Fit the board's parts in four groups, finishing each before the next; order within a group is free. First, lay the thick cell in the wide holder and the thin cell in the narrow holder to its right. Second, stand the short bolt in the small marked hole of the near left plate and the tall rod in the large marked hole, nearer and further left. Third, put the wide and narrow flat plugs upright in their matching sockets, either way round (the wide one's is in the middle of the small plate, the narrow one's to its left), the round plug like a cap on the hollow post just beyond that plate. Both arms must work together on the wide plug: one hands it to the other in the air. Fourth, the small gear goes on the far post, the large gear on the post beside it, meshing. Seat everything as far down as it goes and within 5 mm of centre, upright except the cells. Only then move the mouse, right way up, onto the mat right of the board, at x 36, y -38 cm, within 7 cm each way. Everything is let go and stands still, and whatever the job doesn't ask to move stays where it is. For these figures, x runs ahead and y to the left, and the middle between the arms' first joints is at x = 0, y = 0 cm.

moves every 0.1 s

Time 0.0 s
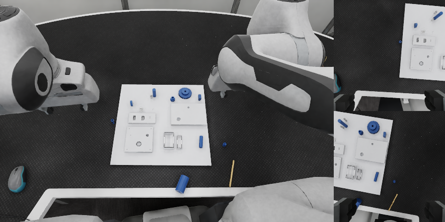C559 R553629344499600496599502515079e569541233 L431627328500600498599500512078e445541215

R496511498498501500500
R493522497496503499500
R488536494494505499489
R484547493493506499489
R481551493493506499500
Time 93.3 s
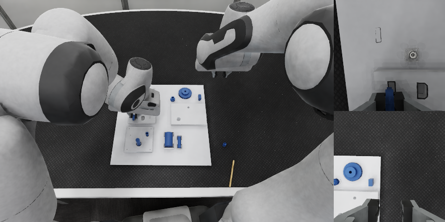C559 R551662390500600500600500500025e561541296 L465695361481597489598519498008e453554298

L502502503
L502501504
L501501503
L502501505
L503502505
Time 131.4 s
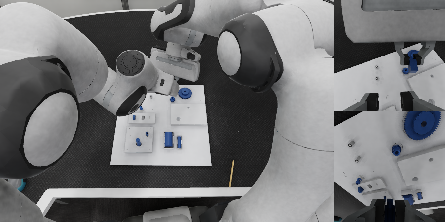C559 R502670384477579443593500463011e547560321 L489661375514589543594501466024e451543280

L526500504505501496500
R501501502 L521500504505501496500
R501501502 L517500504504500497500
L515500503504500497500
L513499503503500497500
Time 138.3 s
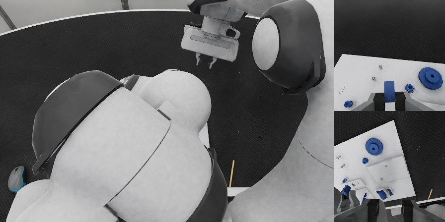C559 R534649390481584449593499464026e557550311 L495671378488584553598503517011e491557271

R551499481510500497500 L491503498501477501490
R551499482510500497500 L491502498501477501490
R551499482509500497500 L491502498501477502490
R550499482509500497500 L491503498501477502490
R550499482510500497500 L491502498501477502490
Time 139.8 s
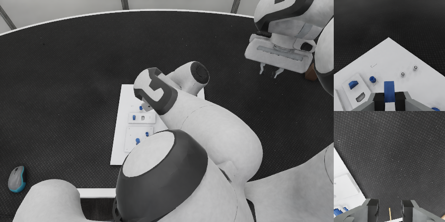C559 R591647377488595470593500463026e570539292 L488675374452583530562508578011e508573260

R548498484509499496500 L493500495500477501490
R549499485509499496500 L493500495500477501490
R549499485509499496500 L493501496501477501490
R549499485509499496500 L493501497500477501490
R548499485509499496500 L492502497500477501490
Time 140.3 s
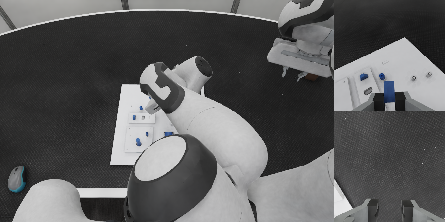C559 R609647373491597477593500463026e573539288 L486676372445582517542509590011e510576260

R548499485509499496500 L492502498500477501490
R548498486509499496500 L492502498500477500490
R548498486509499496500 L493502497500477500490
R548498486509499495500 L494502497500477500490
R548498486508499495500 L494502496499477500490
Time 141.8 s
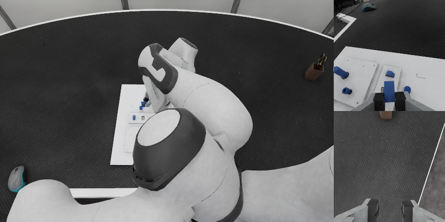C559 R657644361499600497593500464026e581539287 L478679368448580471466512593011e509583276

R508504508 L497505495498468499490
R507503508 L498505495498468499490
R507503507 L499505495498469499490
R505503506 L500505495497469499490
R504502504 L500505495497469499490
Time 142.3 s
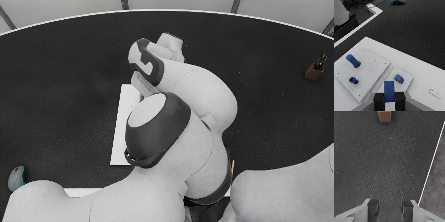C559 R658645362500600499593500464026e581540288 L475682366462580453436514576011e506585284

R502501502 L500505495497468499490
L500505495498468499490
L501505496498468498490
L501505496498469498490
L502505496497469498490
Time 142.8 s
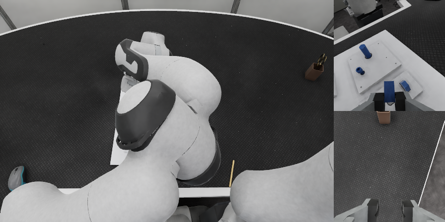C559 R659645363501600500593499464026e582540289 L473684364479580443416515552011e502585291

L503505496497469498490
L505505497497469498490
L507505498497469497490
L508505499497469497490
L509505499497468497490
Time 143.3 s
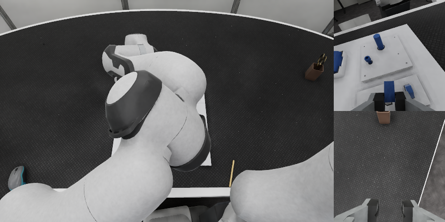C559 R659645363501600500593499464026e582540289 L472688364501579439403516520011e497586296

L508505498498476497490
L507505497498484497490
L507503496498491498490
L508504496498494498490
L507505497499495498490
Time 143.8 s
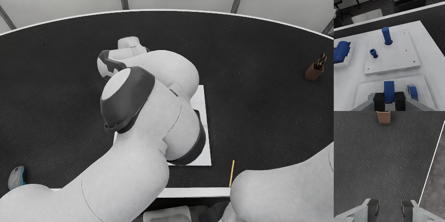C559 R659645363501600500593499464026e582540289 L473691364512578439402518503011e495586299

L506504498499495498490
L505502499499495499490
L504500500500495499490
L504499501500496499490
L504498501500496499490
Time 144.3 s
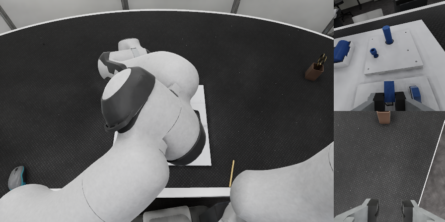C559 R659645363501600500593499464026e582540289 L473692363512578438402518503011e495587299

L504498501500496499490
L504498501500496499490
L503498500
L502498499
L501498499
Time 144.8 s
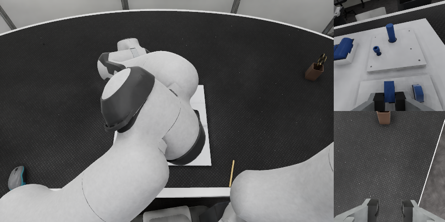C559 R659645363501600500593499464026e582540289 L474693364515578439402518499011e495587300

L501498499
L501498498
L501498498
L501498498
L501498499
L501498499
L500498499
hold
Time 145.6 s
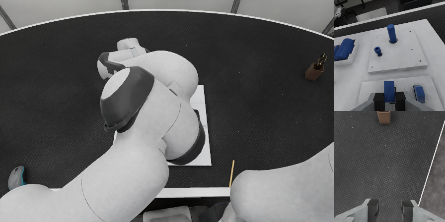C559 R659645363500600500593500464026e582540289 L474692364515578439402519499011e495587300

hold
L499502499
L499504499
L500505500
L500506500
L500505501
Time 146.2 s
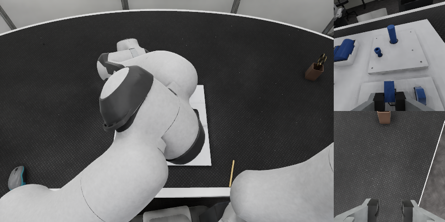C559 R659645363500600500593500464026e582540288 L474692363516577439402519498011e495586300

L499504501
L499504502
L499503502
L499503502
L499503502
L500503502
L499503502
L499503502
L499503502
L499502502
L499502501
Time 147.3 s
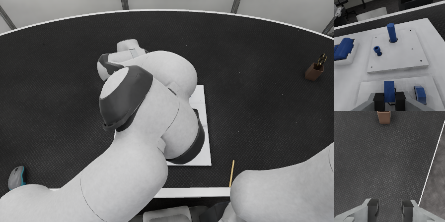C559 R659645363500600500593500464026e582540288 L474693363516577439402519499011e495587300

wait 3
L500502501
L500503501
L500503501
L501504501
L501504502
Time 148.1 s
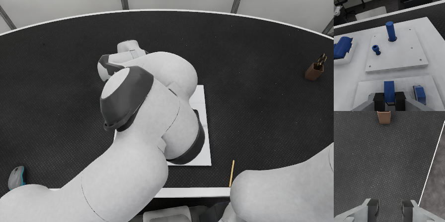C559 R659645363500600500593500464026e582540288 L474694363515578439402519499011e495587300

L501503502
L501503502
L501503502
L501503502
L501503502
L501503501
L500502500
hold
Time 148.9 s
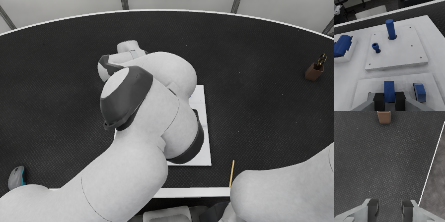C559 R659645363500600500593500464026e582540288 L474695364516578439402519499011e495588301

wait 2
L501497499
L501497499
L501497499
L501497499
L501497499
L501497499
L501497499
L501497499
L501497499
L501497499
L501497499
L501497499
L501497499
L501497499
L501497499
L501498499
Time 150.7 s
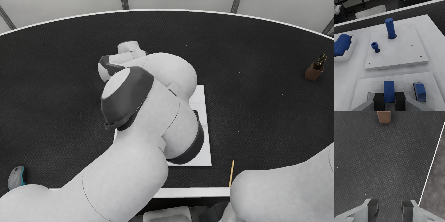C559 R659645363500600500593500464026e582540288 L474695364515578439402519499011e495588301

hold
L500502500502501503490
L500504500505500507490
L501506499507500511490
L502508499509500514490
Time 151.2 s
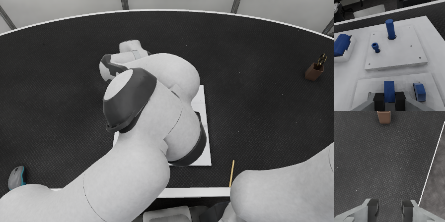C559 R659645363500600500593500464026e582540288 L474695364511579440401514500011e496588299

L502509498510500515490
L502510498510499514490
L501510499508499511490
L501510499505498507490
L501510499504498505490
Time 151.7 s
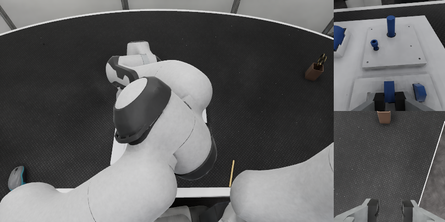C559 R659645363500600500593500464026e582540288 L475694363502584446400503502010e501587294

L500510500503498503490
L500510500503499503490
L500510500503499503490
L500510500503499503490
L500509500502499502490
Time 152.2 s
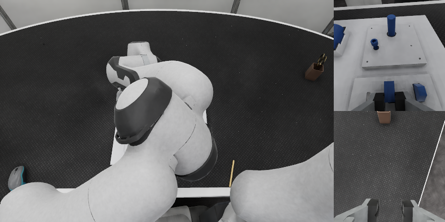C559 R659645363500600500593500464026e582540288 L475695363501584446400502501010e501587293

L500509500
L500509500
L500503500
L500497500
L500492500498499496490
L500487499494499490490
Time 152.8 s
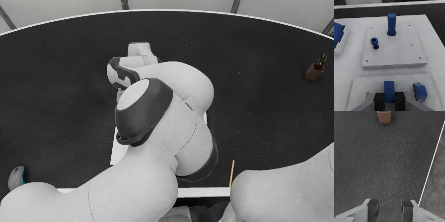C559 R659645363500600500593500464026e582540288 L475695363500585447400501501010e501587293

L499483500491499485490
L498480500488499480490
L498482501489499482490
L498486503493499487490
L497490505497500491490
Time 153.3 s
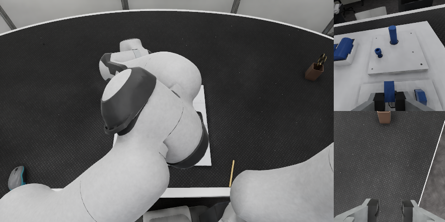C559 R659645363500600500593500464026e582540288 L475692362512579440401514498011e496585298

L498492504498501494490
L499494504498501495490
L498494504498501496490
L496495504499501497490
L495496504
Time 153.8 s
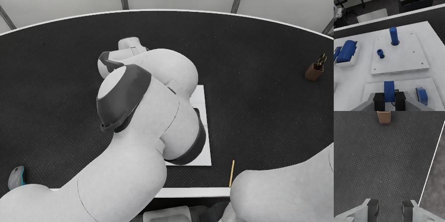C559 R659645363500600500593500464026e582540288 L475690363515578439402518499011e494584299

L496497502
L498498500
hold
L500500498
hold
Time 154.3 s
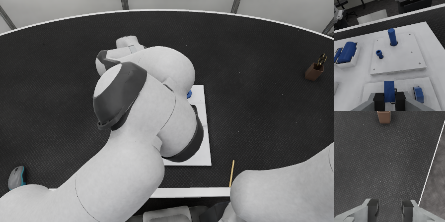C559 R659645363500600500593500464026e582540288 L474690364516577439402520499011e493584300

L500503499
L500506499
L500507500
L499509500
L498509501
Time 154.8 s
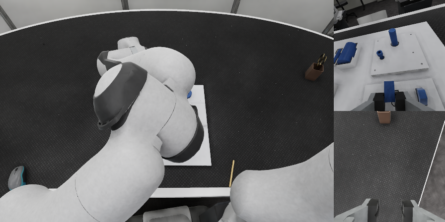C559 R659645363500600500593500464026e582540288 L475690363516577438402520500011e493584300

L497510502
L496510503
L496511503
L496510503
L496510504
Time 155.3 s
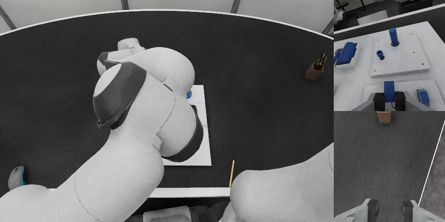C559 R659645363500600500593500464026e582540288 L475691362516576437402520500011e493584300

L496509504
L496509504
L496509504
L496509504
L497508504
L498506503
L500504503
L501502502
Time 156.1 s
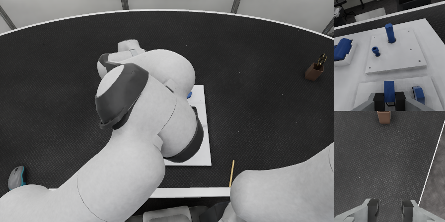C559 R659645363500600500593500464026e582540288 L474693363514577438402518500011e493585300

L502500502
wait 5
L499500500
L499501500
L499502500
L500503500
L500504500
L500505499
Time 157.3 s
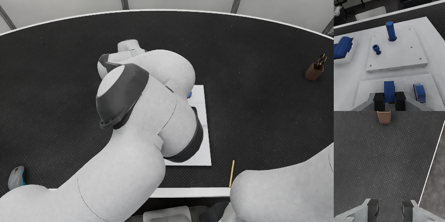C559 R659645363500600500593500464026e582540288 L474694363515578439402519499011e494586301

L500504500
L500504500
L501503500
L501503500
L501502500
L501502500
L501502500
L500502500
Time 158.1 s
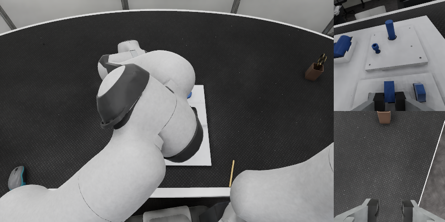C559 R659645363500600500593500464026e582540288 L474695364515578439402519499011e494586301

hold
hold
hold
L501501500502500503490
L501504500505500507490
L501505499507500511490
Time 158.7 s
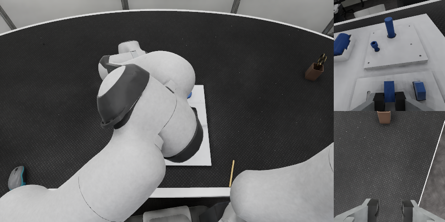C559 R659645363500600500593500464026e582540288 L474696364514579440401517500011e494587300

L502504498509500514490
L502503498509500515490
L503503498510500515490
L502502498507500511490
L502502498505500508490
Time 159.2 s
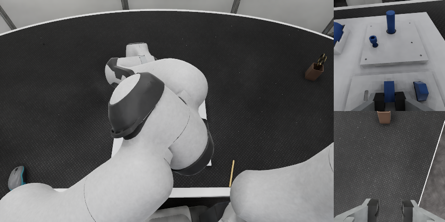C559 R659645363500600500593500464026e582540288 L474697363503584446400504501011e499586296

L501502498503499505490
L501502498503499503490
L501502498503499503490
L501502498503499503490
L501502498503499503490
L501502498502499503490
L500498497502499503490
L498494497502500503490
L498494496502500503514
L498494496502500503513
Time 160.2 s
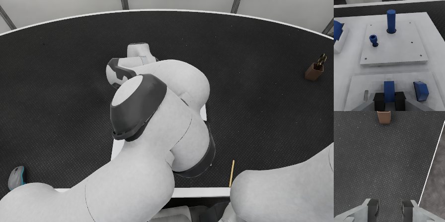C559 R659645363500600500593500464026e582540288 L475697364501585447400502501017e499587295

L498494496502500502513
L498494496
L497494495
L497494495
R492503502 L496484496501500501500
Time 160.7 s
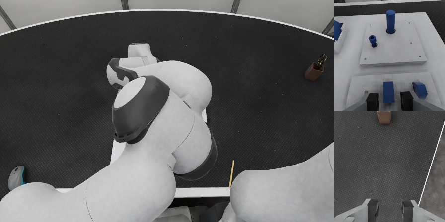C559 R659645363500600500593500464026e581540289 L474696363500585448400500501024e500586293

R485505504 L496474497501501501500
R471509508 L492470499503509500500
R460512509 L488470500504516498500
R452514510 L486476500505520497500
R449514510 L484483499504521496500
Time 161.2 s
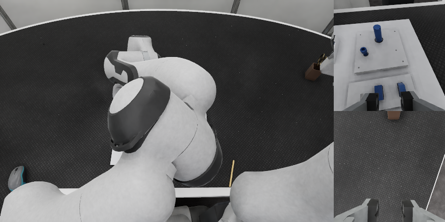C559 R649648366499600497593500464026e580540289 L470687364491588453401497514024e501581289

R449512509503500499500 L484487498503520496500
R449512508504500499505 L483489498503520496500
R449511507504501498505 L483490499503520496500
R449511507504501498500 L483489500503520496500
R449511507504501498507 L484489500503520495500
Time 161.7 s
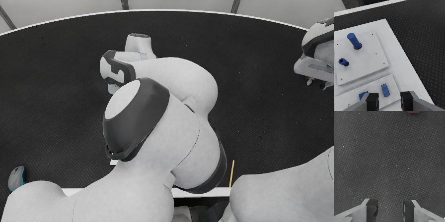C559 R631654371499600496593500464029e576539288 L464684365482590461407497536024e501577285

R449512507504500498507 L484489500503520495500
R450512507504500498505 L484489500502520495500
R464508503504500499500 L488492498501514496500
R465508503504501499507 L488492498501514495500
R463508504504501499507 L487492499501516495500
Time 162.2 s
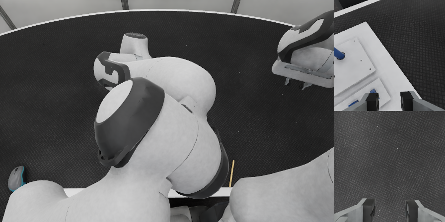C559 R616658374499600496593500464036e574539289 L458681365477592468415498553024e500573282

R457509506504501499505 L485491500502518495500
R451511508504501499506 L484491500502519495500
R449512509504500499506 L484490500502520494500
R450513509504501499505 L484490500502520494500
R452514509504501499507 L484490500501520494500
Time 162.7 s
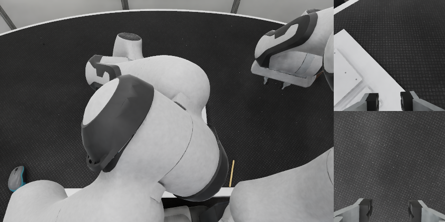C559 R598662378499600497593499464043e570539290 L452678366474594478429497570024e497569280

R453515509504501499507 L485490500501520493500
R454517510503501499505 L485490500501520493500
R454518511503501499507 L485490500501520493500
R454518512503501500507 L485490500501520493500
R454518512503501500505 L485490500501520493500
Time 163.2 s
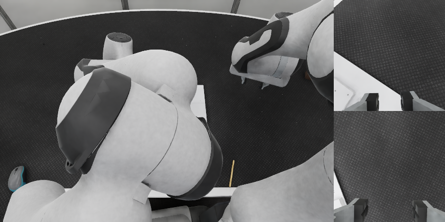C559 R582665381500600497593499464051e567540293 L446676367474596486444498583024e494564279

R468514509503501500500 L490493499500514494500
R468514510503501500500 L489493500500514494500
R467514512503502500500 L488493501500516494500
R460516515503502500500 L485492503500518493500
R455517517503501500500 L483491503500519493500
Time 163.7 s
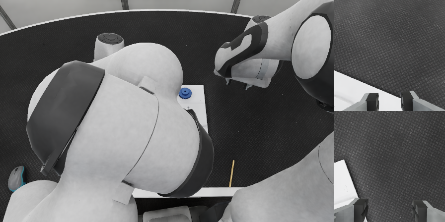C559 R567670383500600497593499464051e563541297 L441673367476597492462498593024e488558279

R452518518503501500500 L482490503500519492500
R453519518503501500500 L482490503500520492500
R454519519503501500500 L483490503500520491500
R455519519503501500500 L483490503499520491500
R455518519503501501500 L484490504499520491500
